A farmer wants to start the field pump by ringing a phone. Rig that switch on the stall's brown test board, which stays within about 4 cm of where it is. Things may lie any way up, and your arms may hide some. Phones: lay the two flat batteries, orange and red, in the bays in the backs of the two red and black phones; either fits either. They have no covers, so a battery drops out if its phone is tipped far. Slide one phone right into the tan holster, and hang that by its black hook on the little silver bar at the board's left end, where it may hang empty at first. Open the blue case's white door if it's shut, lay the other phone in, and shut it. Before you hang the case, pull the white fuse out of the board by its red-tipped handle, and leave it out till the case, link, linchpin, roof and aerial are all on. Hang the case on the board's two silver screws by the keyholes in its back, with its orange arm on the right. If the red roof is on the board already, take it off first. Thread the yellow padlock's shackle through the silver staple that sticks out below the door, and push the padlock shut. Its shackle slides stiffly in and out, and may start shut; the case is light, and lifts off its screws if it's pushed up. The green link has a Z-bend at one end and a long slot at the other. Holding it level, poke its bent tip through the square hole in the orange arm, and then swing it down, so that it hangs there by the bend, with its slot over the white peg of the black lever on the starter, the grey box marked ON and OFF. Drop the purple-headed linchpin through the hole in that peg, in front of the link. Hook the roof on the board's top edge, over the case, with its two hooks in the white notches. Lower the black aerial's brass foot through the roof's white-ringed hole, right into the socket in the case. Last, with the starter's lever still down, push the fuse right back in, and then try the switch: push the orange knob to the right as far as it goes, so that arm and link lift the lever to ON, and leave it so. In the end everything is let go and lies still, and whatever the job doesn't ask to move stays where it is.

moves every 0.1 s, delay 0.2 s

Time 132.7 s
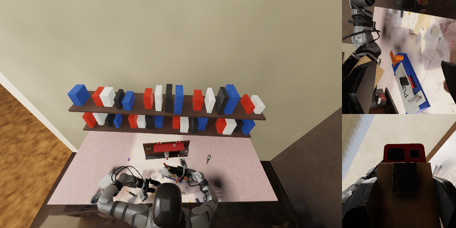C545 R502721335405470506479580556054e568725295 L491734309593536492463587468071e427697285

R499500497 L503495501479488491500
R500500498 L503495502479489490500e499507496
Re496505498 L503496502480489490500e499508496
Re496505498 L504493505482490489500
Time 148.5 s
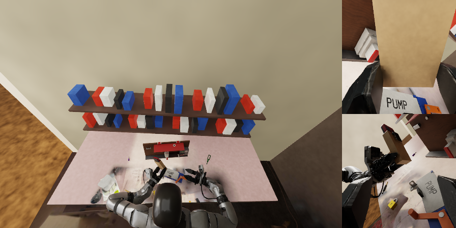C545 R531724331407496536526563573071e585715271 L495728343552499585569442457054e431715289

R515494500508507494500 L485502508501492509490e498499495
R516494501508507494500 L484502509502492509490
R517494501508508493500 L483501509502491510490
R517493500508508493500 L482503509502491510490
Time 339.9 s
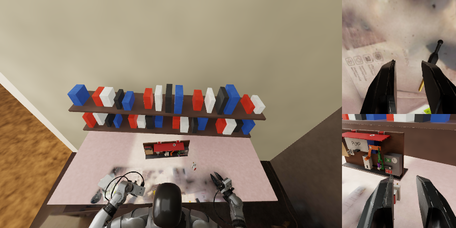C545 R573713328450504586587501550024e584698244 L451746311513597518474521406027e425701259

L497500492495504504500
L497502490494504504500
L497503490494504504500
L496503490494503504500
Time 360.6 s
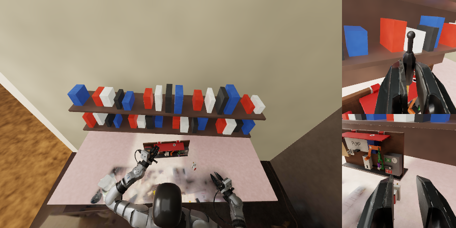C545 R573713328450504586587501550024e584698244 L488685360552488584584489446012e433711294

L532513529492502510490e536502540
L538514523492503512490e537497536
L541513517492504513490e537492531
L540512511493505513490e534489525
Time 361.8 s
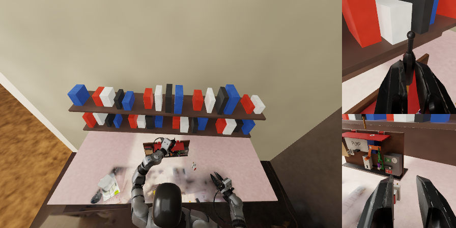C545 R573713328450504586587501550024e584698244 L514692372560516578579502439012e459710316

L504495497
L503497498
L503497498
L502498498
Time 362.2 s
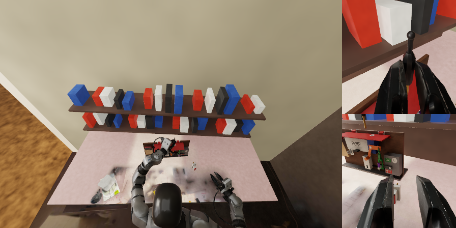C545 R573713328450504586587501550024e584698244 L515692372560515578579502439012e459710316

L501499499
L501499499
hold
hold
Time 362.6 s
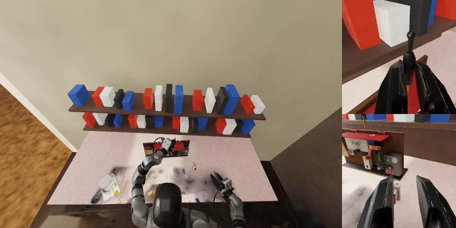C545 R573713328450504586587501550024e584698244 L515691372561515578579503438012e459709316

L499501503
L499502505
L498503507
L496503508
L497502507
L496502507
L497502506
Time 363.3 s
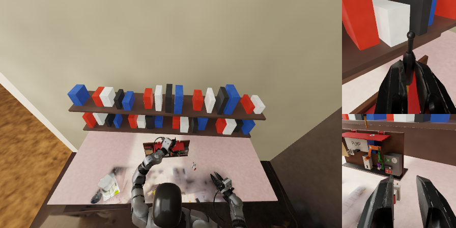C545 R573713328450504586587501550024e584698244 L516692373561515577578503438012e459709316

L497502506
L497502506
L497502507
L496502507
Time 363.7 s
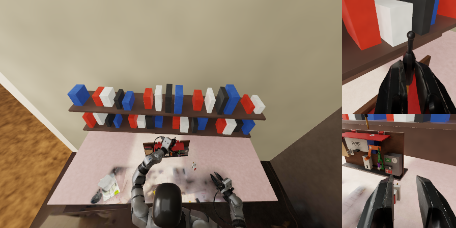C545 R573713328450504586587501550024e584698244 L515693375561515578578503438012e459709316

L496502507
L496501507
L496501507
L496501506
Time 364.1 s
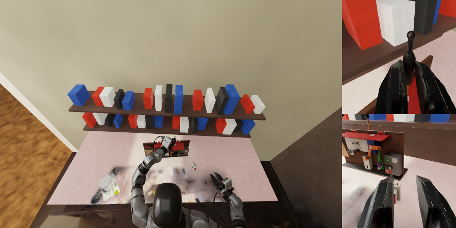C545 R573713328450504586587501550024e584698244 L515694376561515577578502438012e459709316

L497501505
L497500503
L497499503
L498499502
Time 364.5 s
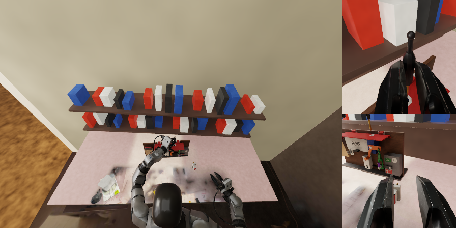C545 R573713328450504586587501550024e584698244 L515694377561515578578502438012e459709316

L497499502
L498499501
hold
hold
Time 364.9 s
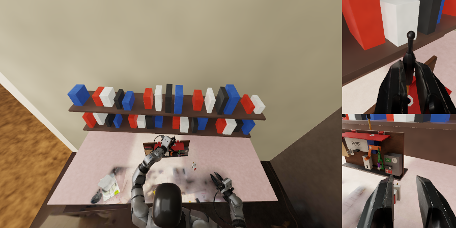C545 R573713328450504586587501550024e584698244 L515694378561515578579503438012e459709316

hold
L500501500
L501503500
L502504500
L503507499500500501490
L504508498
L504505498
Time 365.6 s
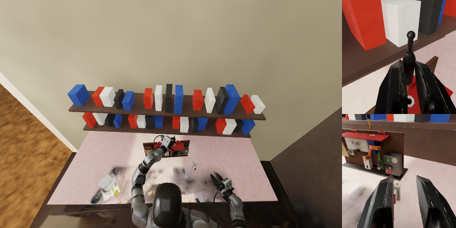C545 R573713328450504586587501550024e584698244 L515695378560515578579503439012e459710316

L503505499
L503506499
L503507499500500501490
L503505498
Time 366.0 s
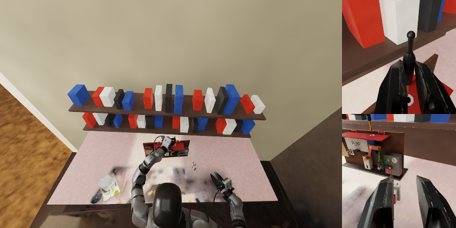C545 R573713328450504586587501550024e584698244 L515696378560515578579504439012e459710316

L503504498
L502503498
L502503499
L502502499
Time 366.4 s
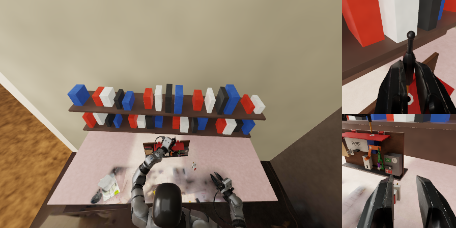C545 R573713328450504586587501550024e584698244 L515697378560515579579504439012e459711316

L502502499
L501502499
hold
hold
hold
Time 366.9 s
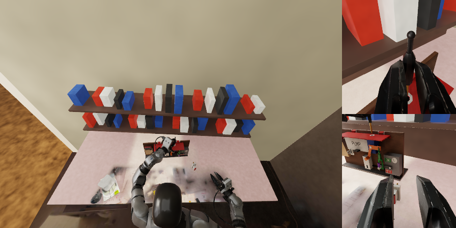C545 R573713328450504586587501550024e584698244 L516697378560515578579504439012e459711316

hold
L500502500
L500502500
L500503500
L500503500
L500503500
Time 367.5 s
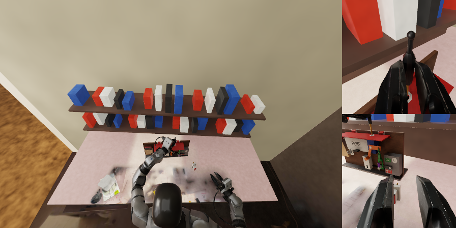C545 R573713328450504586587501550024e584698244 L516698378560516578579504439012e459711316

L500503500
L500503501
L500504501
L500502500
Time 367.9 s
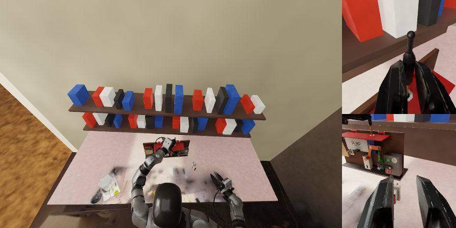C545 R573713328450504586587501550024e584698244 L516700378560516579579504439012e459712315

hold
hold
hold
hold
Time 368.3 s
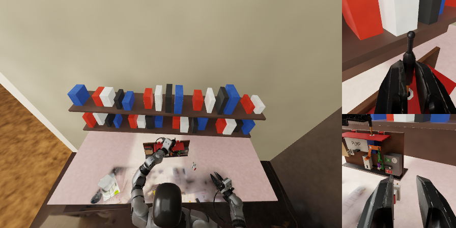C545 R573713328450504586587501550024e584698244 L515701378560516579579504439012e459713315

L500497500
L500494500
L500492500
L499490500
L499494500
L499497500
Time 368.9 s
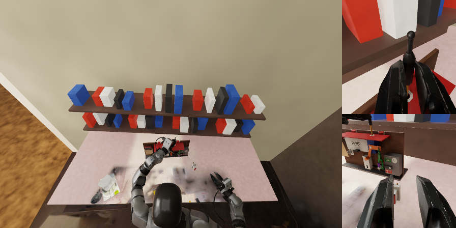C545 R573713328450504586587501550024e584698244 L516699378560515579579505439012e459712316

L499498501
L499498501
L499498501
L499498501
hold
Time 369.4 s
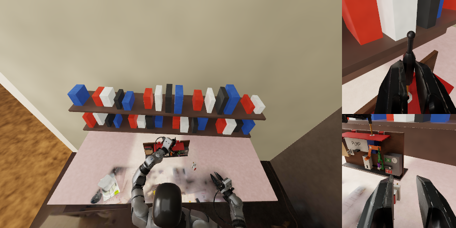C545 R573713328450504586587501550024e584698244 L516698378560515578579505439012e459712316

hold
hold
hold
L500501499
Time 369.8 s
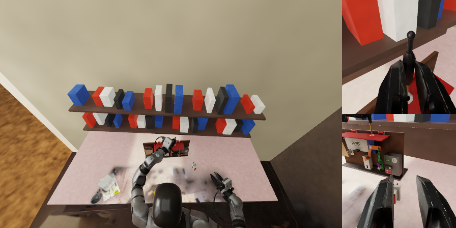C545 R573713328450504586587501550024e584698244 L516698378560515578579505439012e459711316

L500502499
L500503499
L500505499
L500505500
L500505500
L501506500
L501507500
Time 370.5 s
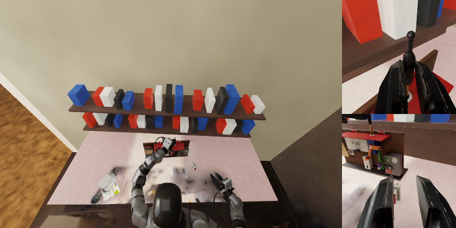C545 R573713328450504586587501550024e584698244 L516699378560516578579504439012e459712316

L501504500
L501503499
L501502499
L501502499
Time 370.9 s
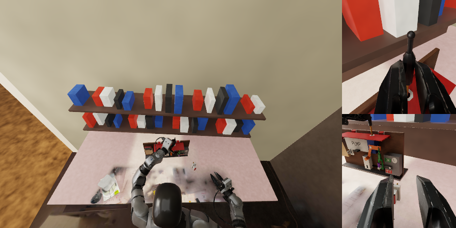C545 R573713328450504586587501550024e584698244 L515700378560516579579504439012e459713315

L501502500
hold
hold
hold
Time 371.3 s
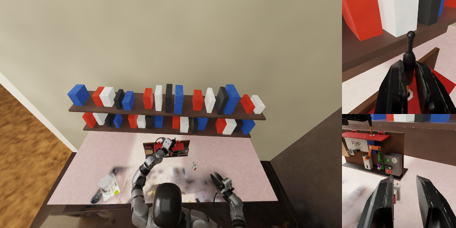C545 R573713328450504586587501550024e584698244 L516700378560515579579504439012e459713315

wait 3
L500497499
L500495499
L500492499
L500490499
L499492500
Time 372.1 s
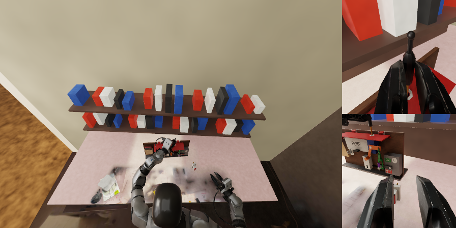C545 R573713328450504586587501550024e584698244 L516700378560516578579505439012e459713315

L499496501
L499498501
L499498501
L499498500
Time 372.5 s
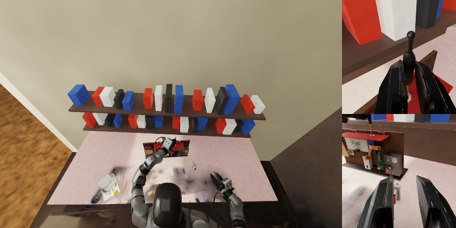C545 R573713328450504586587501550024e584698244 L516698377560515578579505439012e459712316

L499498500
hold
hold
hold
hold
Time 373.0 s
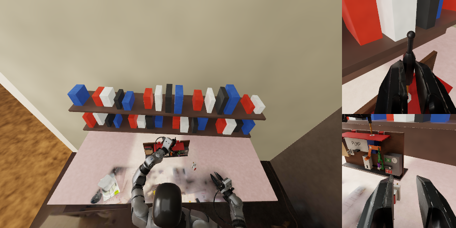C545 R573713328450504586587501550024e584698244 L516698377560515578579505439012e459712316

hold
L499501501
L499502501
L499503501
L499505501
L499506501
L499507501
L500507501
L500506500
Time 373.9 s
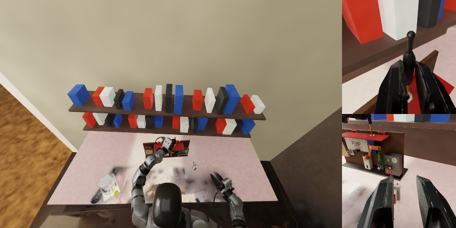C545 R573713328450504586587501550024e584698244 L516698378560515579579504439012e459712316

L500504500
L500503500
L500503500
L501503500
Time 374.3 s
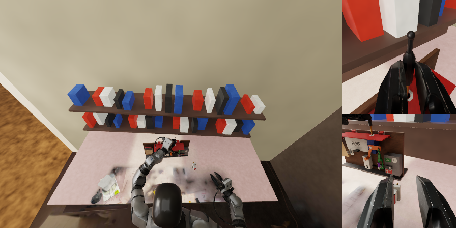C545 R573713328450504586587501550024e584698244 L515700378560516579579504439012e459713315

L500503500
hold
hold
hold
hold
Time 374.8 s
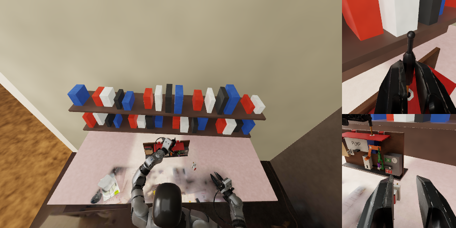C545 R573713328450504586587501550024e584698244 L515700378560516579579504439012e459713315

L500497499
L500494499
L500492499
L500490499
L499493500
L499496501
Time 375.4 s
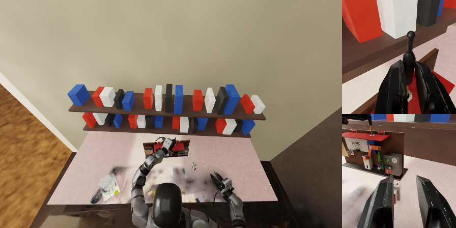C545 R573713328450504586587501550024e584698244 L516699378560515578579505438012e459712316

L499498501
L499498501
L499498501
hold
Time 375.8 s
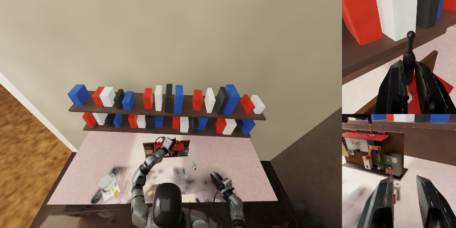C545 R573713328450504586587501550024e584698244 L516698378560515578579505439012e459711316

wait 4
L500502500
L501505500
L501507501
L501508501
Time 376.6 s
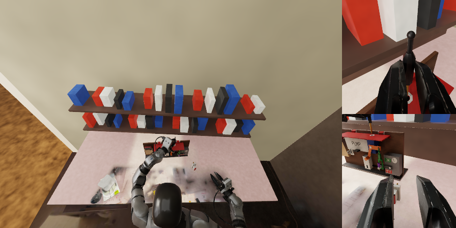C545 R573713328450504586587501550024e584698244 L515698378560516578579504439012e459711316

L501509500
L501509500
L501510500
L502508500
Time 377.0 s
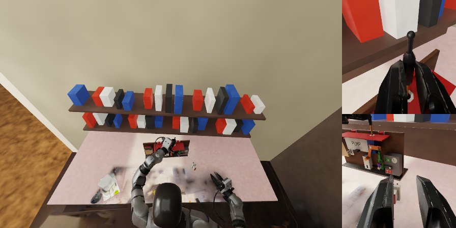C545 R573713328450504586587501550024e584698244 L515700378560516578579504439012e459713315

L502507500
L502506499
L501507499
L501507499
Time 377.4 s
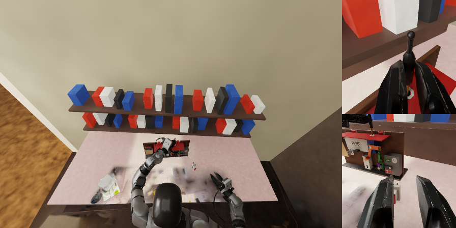C545 R573713328450504586587501550024e584698244 L516702378560516578579504439012e459714315

L501509500
L501510500
L501511500
L500512499
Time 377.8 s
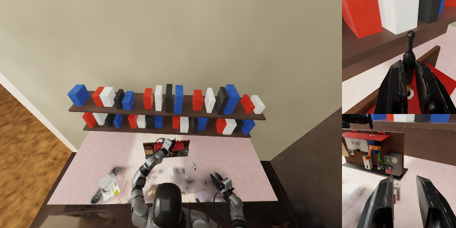C545 R573713328450504586587501550024e584698244 L516702378560514578579504439012e458715314

L500514499
L500515499
L501511500
L501506500
